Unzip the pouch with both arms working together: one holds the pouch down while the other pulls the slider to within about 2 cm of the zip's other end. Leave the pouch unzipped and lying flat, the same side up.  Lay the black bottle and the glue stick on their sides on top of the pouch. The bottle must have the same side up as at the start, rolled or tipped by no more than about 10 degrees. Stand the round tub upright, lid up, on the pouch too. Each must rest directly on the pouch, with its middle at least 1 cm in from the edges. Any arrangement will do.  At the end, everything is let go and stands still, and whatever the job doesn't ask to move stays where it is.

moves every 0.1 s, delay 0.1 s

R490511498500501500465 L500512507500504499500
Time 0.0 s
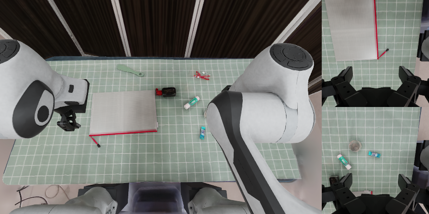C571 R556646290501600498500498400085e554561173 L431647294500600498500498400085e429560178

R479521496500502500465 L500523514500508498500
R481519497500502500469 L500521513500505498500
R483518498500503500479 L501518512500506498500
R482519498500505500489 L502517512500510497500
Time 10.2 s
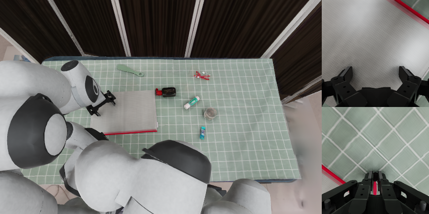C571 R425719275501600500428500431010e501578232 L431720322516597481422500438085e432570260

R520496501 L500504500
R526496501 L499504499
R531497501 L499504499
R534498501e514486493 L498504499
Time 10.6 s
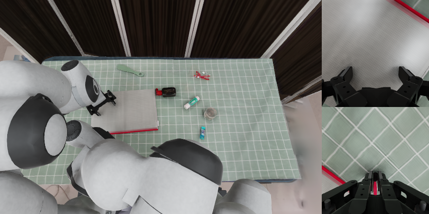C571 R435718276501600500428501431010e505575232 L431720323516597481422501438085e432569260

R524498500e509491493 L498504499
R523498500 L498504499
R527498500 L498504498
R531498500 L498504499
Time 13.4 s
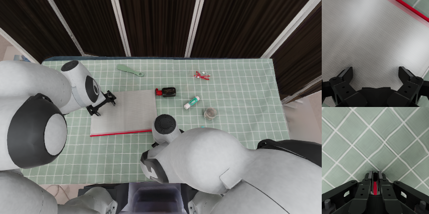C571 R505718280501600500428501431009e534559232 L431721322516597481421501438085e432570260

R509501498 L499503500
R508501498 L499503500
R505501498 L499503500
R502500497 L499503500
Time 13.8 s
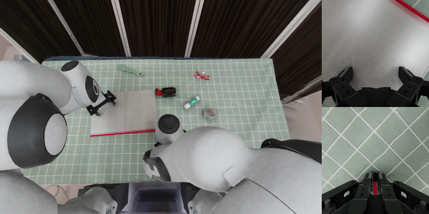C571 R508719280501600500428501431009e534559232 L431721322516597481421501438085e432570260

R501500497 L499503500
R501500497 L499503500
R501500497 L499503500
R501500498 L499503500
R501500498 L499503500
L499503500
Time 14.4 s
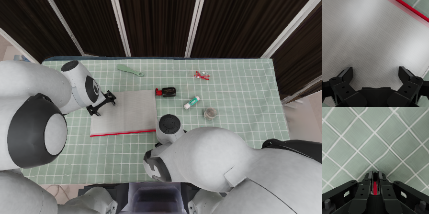C571 R508718280501600500428500431010e534559232 L431721322516597481421501438085e432570261

L499503500
L499502500
L499502500
R500500500500500500524 L499502500
R500499500500500500524 L499502500
R500499500500501500523 L499502500
R499498504501501501513 L499503500
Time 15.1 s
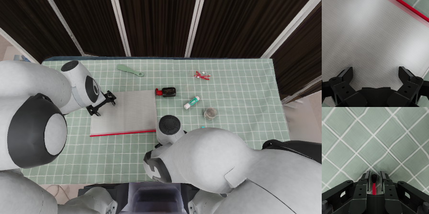C571 R508718279501600499427500431030e535559232 L431721322516597481421501438085e432570261

R499499503 L499503500
L499503500
L499503500
L499503500
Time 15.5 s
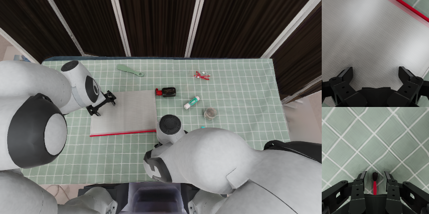C571 R508718280500600500427500431033e537558230 L431721322516597481421501438085e432569259

L499503500
L499503500
R501491500 L501487502
R501482501 L503471504
R506477502 L516467503500494501500
R511479504 L526476501500489502500
R513484505 L529489500501490502500
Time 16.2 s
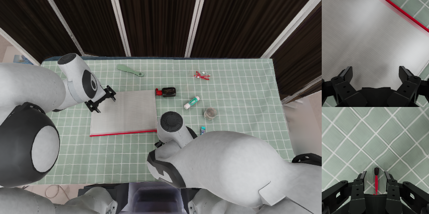C571 R510710281500600500427500431033e544556226 L437710324516597483427500432085e433565253

R514485507 L531492502501489502500
R515485507 L531491502501487502500
R516487507 L530494501501489502500
R516488507 L531497501502489502500
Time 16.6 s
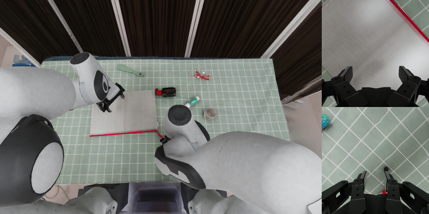C571 R516704285500600500427500432033e552554221 L451707325516598487439500420085e437563250

R516488508 L530496501501487502500
R516489508 L530496501501488502500
R516488508 L531496501501488502500
R518488506 L531496502501487502500
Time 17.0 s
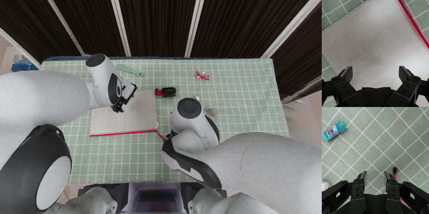C571 R522700288500600500427500432033e558554217 L463706326516598492456500410085e441563249

R517488506 L530496502501489502500
R518488505 L531496502501489502500
R518488504 L530497503501487502500
R518489503 L529497502500488502500
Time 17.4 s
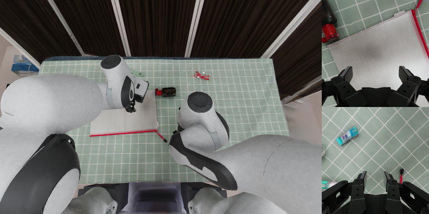C571 R530695291500600500427500432033e563554212 L477705327515599496473500404085e445563248

R518488502 L530497502500489503500
R519488501 L530497503500488503500
R518488501 L529497503501489503500
R519488500 L530498503500488503500
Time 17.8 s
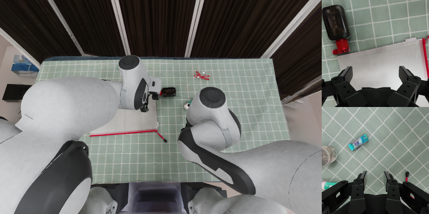C571 R537690292500600500427500432033e568554206 L491703327513599499490500401085e450564248

R519489499 L529497503500487503500
R518489499 L529496504500489503500
R518489498 L529496503500489503500
R519489498 L530497503500487503500
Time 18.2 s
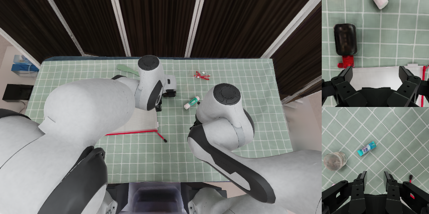C571 R544686292500600500427500432033e572556199 L503702328510600501509500400085e456567248

R519489498 L529497503500488503500
R518489497 L530497502499489503500
R518489496 L529496504499487503500
R519489497 L528496504499488503500
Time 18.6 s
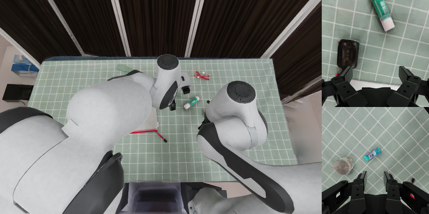C571 R552681291500600500427500432033e575557192 L517701329507600501528499404085e462569248

R519488497 L530497503500489503500
R519489497 L530497503499488503500
R518490497 L529497503499489503500
R517490497 L527498503499489503500
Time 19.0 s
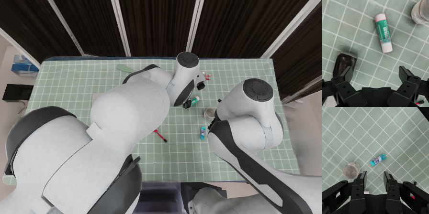C571 R560677290500600500427500432033e577560186 L530700329503600500543499410085e468574249

R514491497 L523499504500490502500
R513492498 L521499503500492502500
R511494498 L517499502500493502500
R507496498 L510498502500495502500
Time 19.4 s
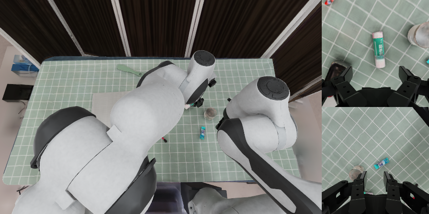C571 R565673290500600500427500432033e577561182 L540700330502600500555499416085e474578250

R506497498 L507501502500497502500
R506497498 L505504502
R506497498 L506506502500498501500
R505497498 L505504501
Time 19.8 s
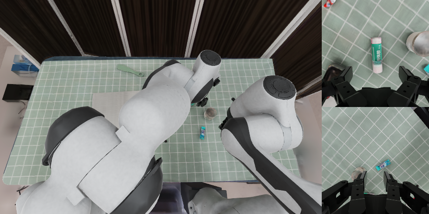C571 R568672290500600500427500432033e578562180 L542702331500600500558500418085e476580250

R504498498 L506502500
R505498499 L506502500500498500500
R505497499 L506504500
R503498499 L503502500
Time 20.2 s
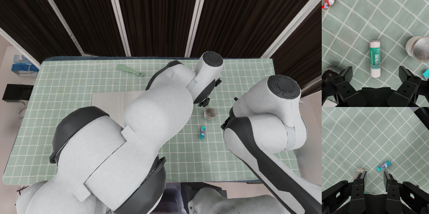C571 R569671290500600500427500432033e578562179 L545703331501600500559500420085e478582251

R501499498
L500498501
hold
hold
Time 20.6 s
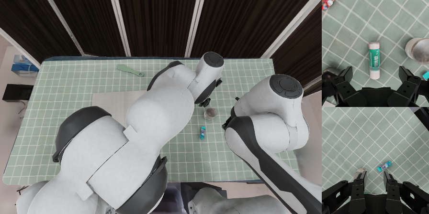C571 R569671289500600500427500432033e578562179 L545703331501600500560500420085e478583251

hold
hold
hold
hold
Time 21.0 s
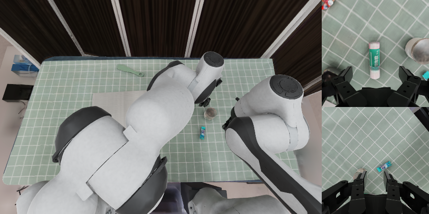C571 R570671289500600500427500431033e578562179 L545703331500600500560500420085e478583251

hold
L499509500500499501470
L498517500500499501470
L499523501500500500474
L501519502500500499483
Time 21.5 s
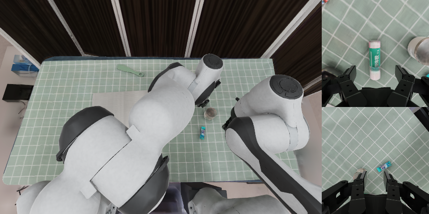C571 R570671289500600500427500431033e578562179 L544709331499600500560501420063e479585252

L501513501500499499492
L501510502
L501508501
L502508501
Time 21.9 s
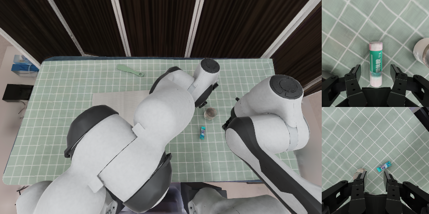C571 R569671289500600500427500431033e578562179 L544713331499600500561500421055e481587254

L502507501
L502508501
L501509501
L501508501
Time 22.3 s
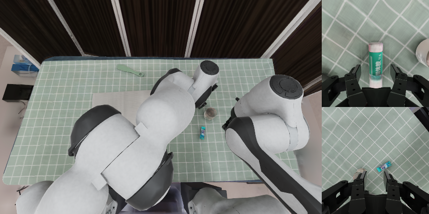C571 R569671289500600500427500431033e578562179 L544716331499600500561500421055e482588254

L501505501
L502502501
hold
hold
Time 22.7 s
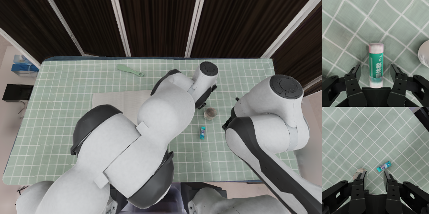C571 R569671289500600500427500431033e578562179 L544717331500600500561501421055e482589255

hold
hold
hold
hold
hold
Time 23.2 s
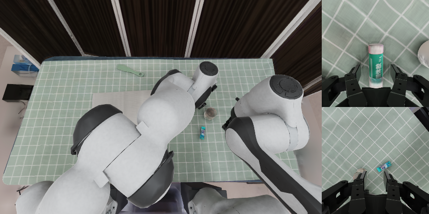C571 R569671289500600500427500431033e578562179 L544717331500600500561500421055e482589255

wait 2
L500501500500500500460
L500501500500500500460
L500501500500500500460
L500500500500500500460
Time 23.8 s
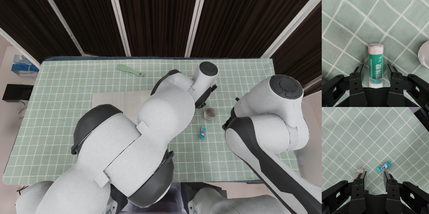C571 R569671289500600500427500431033e578562179 L544717331500600500561500421033e482590255

L500500500500500500467
L500500500500500500475
L500501499500500500475
L499485499500500500475
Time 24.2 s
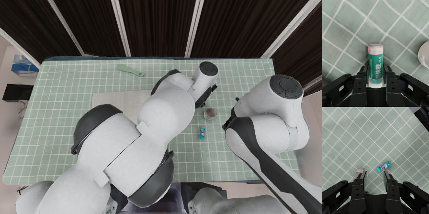C571 R569671289500600500427500431033e578562179 L544717331500600500561500421025e481588254

L499469499
L485456497
L471456496
L462478494
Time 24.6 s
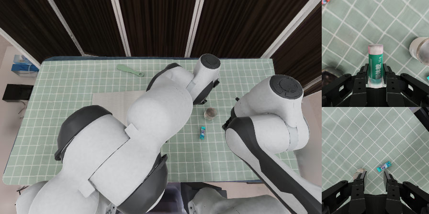C571 R569671289500600500427500431033e578562179 L539702331500600500561500421025e476581251

L463493494
L465502494
L480500497
L479496497
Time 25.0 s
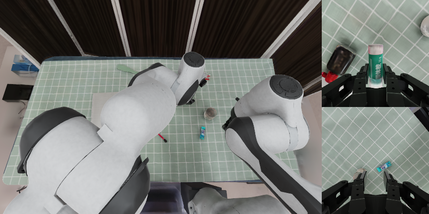C571 R569671289500600500427500431033e578562179 L526701329500600500561500421025e469573248

L473498496
L461500494
L476498497
L480498496
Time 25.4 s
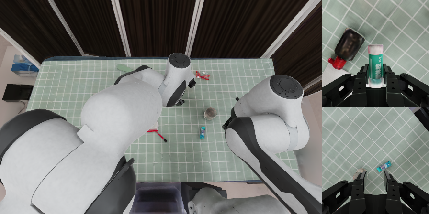C571 R569671289500600500427500431033e578562179 L514700328500600500561500421025e463569247

L475500495
L461500494
L475498497
L480498497
